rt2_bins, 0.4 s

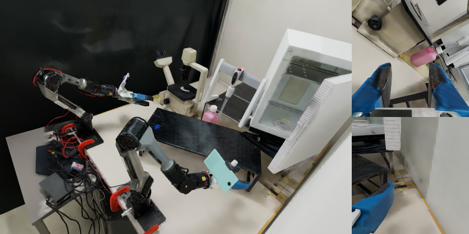R 346 -510 174, 92 -37 -15, -37 -93 2, 63. L 351 162 164, 87 -41 -28, -2 -59 81, 63. Camera -272 -663 862, 58 54 -61, 74 -66 12

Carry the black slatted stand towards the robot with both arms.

0 137 120 94 138 147 133 140 106 104 130 96 145 117 140
